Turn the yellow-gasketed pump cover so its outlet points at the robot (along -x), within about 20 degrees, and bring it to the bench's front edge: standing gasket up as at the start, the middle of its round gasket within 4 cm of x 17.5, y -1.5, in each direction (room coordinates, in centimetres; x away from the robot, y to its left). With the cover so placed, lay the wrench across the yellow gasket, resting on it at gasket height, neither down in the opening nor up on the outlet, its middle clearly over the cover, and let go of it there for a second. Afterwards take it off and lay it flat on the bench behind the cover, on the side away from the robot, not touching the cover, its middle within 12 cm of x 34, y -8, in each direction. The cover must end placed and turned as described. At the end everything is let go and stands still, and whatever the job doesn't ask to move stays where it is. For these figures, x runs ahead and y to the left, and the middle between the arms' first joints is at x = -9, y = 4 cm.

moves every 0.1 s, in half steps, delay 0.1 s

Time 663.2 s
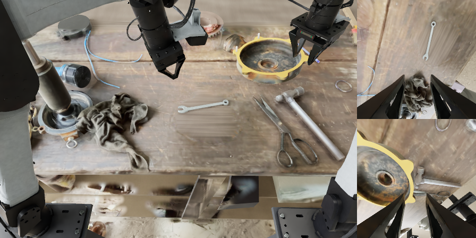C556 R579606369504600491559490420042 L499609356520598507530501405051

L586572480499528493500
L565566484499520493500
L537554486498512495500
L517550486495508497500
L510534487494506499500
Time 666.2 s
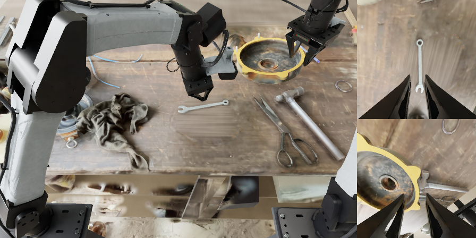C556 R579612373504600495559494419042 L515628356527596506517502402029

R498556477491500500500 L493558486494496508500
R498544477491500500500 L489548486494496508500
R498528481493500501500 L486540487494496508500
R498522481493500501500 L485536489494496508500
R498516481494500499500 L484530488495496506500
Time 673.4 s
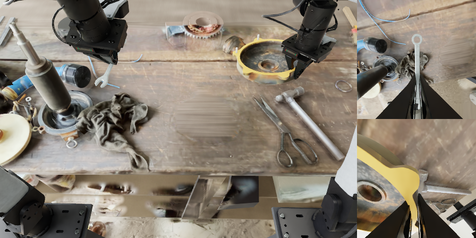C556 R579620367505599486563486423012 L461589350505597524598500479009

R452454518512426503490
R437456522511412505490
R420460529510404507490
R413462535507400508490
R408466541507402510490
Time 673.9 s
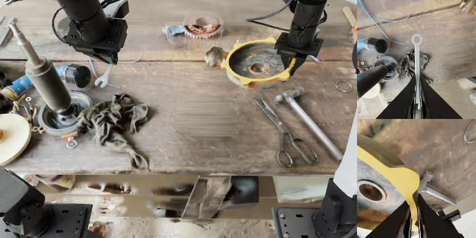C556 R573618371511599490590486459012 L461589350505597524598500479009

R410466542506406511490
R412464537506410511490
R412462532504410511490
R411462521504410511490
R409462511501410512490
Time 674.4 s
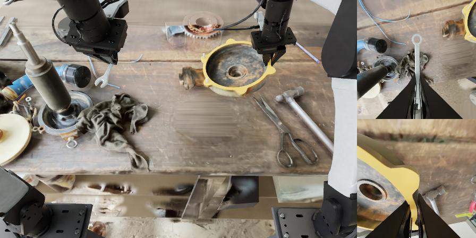C556 R558619379514599496598487518012 L461589350505597524598500479009

R408462490501408512490
R407462477499408513490
R409462458497408512490
R415462441497408512490
R415460426496408509490
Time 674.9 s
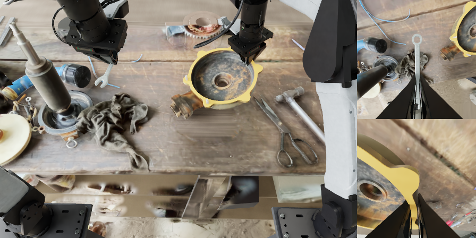C556 R544621379512599502578489561012 L461589350505597524598500479009

R417450417497408507490
R409454420496406505490
R405456429496406505490
R404462445496416505490
R406468454497424507490
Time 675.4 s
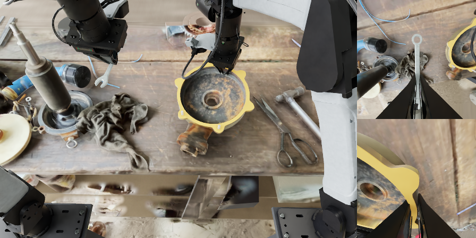C556 R526621370511599506533491594012 L461589350505597524598500479009

R423476466497438507490
R435486479497450507490
R459492488497468505490
R479498488498482504490
R491498487497490501490
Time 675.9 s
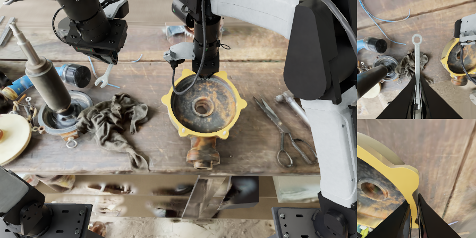C556 R515621367505600508504492600013 L461589350505597524598500479009

R495500487496494498490
R500500487
R501500487
R501500487
R501500487
R501500487
R501500487
R501500487
R501500489
R501500489
R501500489
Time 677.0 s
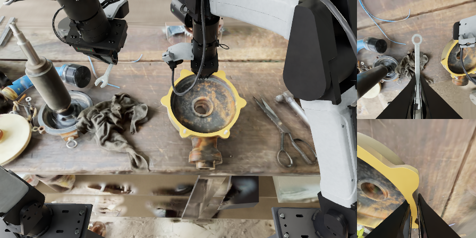C556 R514621367505600508501492600012 L461589350505597524598500479009

R502500492
R503500495
R504500495
R503500497
R503500497
R503500497
R503500497
R502500496
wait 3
R501500498499502502528
R501500498499500502528
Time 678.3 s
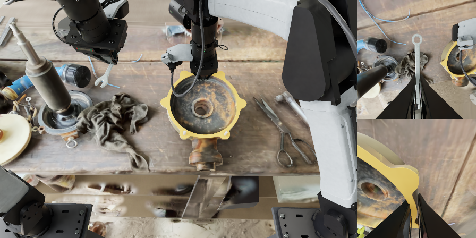C556 R514621365506600506501494600019 L461589350505597524598500479009

R498502504502500501520
R502520523510500493500
R510526522508500488500
R514518517504502486500
R519496511501502487500
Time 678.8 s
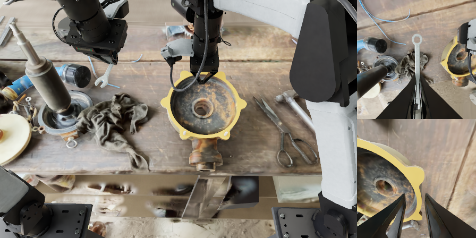C556 R513616364500600505502495600039 L461589350505597524598500479009

R521474512503504488500
R543458511507510494500 L510504498
R568450505509516500500 L520508496502500501492
R611444490508524506500 L543520493506498501492
R642440480508532512500 L564528486510498502492
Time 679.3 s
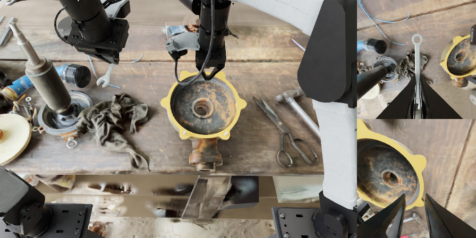C556 R521607360500600504507496600039 L464589351506596527598499479009

R654446472507534519500 L582546476508494506492
R653456465502534519500 L587562470508492510492
R648464461500530520500 L591570470510488511492
R646468462497530521500 L589568471512486512492
R633472460495524520500 L574560477512486512492
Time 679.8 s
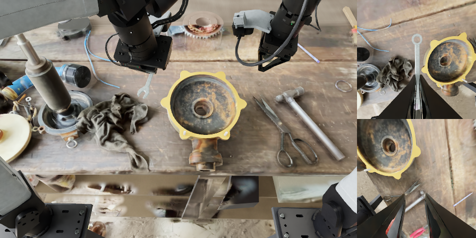C556 R553594354486598511535495594039 L487597347507593536597502476009

R618476464496520518500 L563552483511486510492
R584486475496512514500 L545530492513486506492
R559496481496506509500 L535512496512488503492
R530504492 L519500502511490501492
R518506499 L507496503509494500492
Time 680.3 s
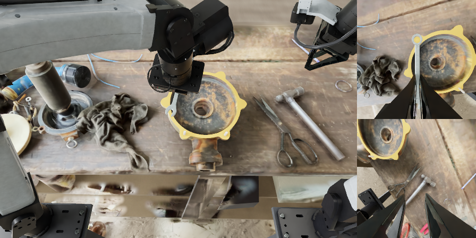C556 R570589348476596511546501589039 L498604344501592540598508480009

R511506501 L501496503506494501492
R513508501
R514508502
R514508502
R513508501
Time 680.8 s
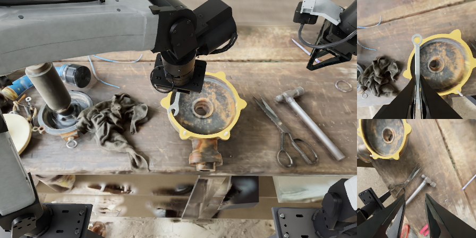C556 R571589348475596511546501589039 L498604345500591542598508482009

R509508500
R508508502
R506508501
R504506500
R504506500
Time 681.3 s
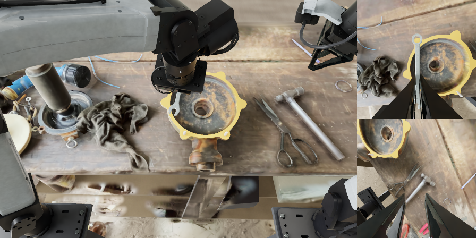C556 R571589348477597511546501589039 L498604345500590543598508483009

R502506501
R502506501
R500504500
hold
hold
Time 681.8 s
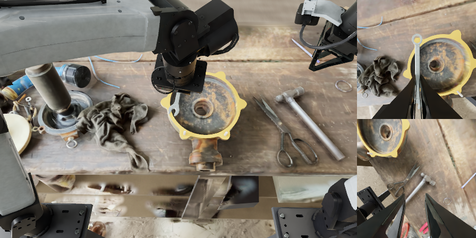C556 R572589348477597510546501589039 L498604345500590543598509483009

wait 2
L500510500
L500520500501502498492
L503540499
L497562497500504500492
L492564494
L487558494497504505492
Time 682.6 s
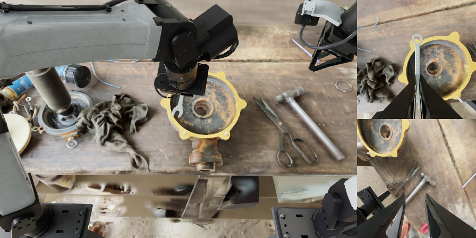C556 R572589348477597510546501589039 L500610346503589545598505483009

L488546497497504505492
L488538497496504505492
L487532499496502505492
L487528499496502505492
L487526499496502505492
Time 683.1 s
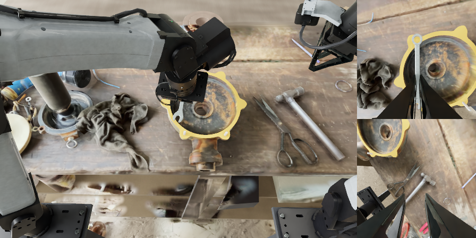C556 R572589348477597510546501589039 L500613346503589545598505483009

L486524498496502505492
L486522498
L486522496
L486522496
L488516497
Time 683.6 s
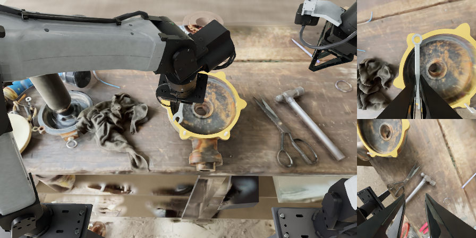C556 R572589348477597510546501589039 L499615345502590544598507482009

L495510497
L498504499
hold
hold
hold
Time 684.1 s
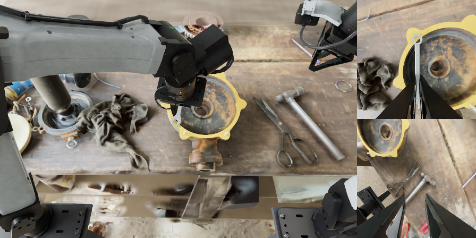C556 R572589348477597510546501589039 L499616345502590543598507481009

hold
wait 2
L500500500500500500528
L500500500500500500528
L500500500500500500519
hold
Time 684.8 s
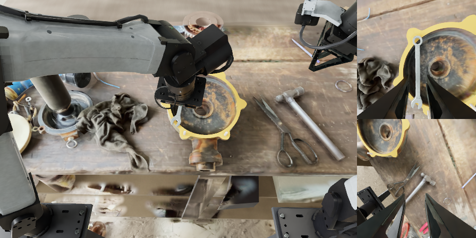C556 R572589348477597510546501589039 L499616345502590543598507481036

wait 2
L500494500
L500488500
L500476500510500498500
L500462500518500495500
L498456499538502494500
L497450497556502489500
L495454491554502492500
